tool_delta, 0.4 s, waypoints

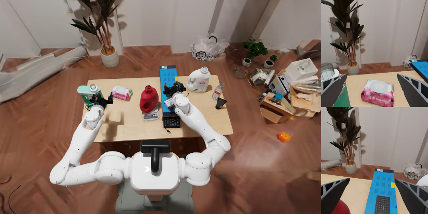R 95 1025 769, -21 32 92, 97 0 23, 77. L -348 1044 705, 7 25 97, 100 -1 -7, 77. Camera 1351, 2 87 50, 100 -2 0

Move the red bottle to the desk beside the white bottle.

R492364463522501492501 L490395492501501502501
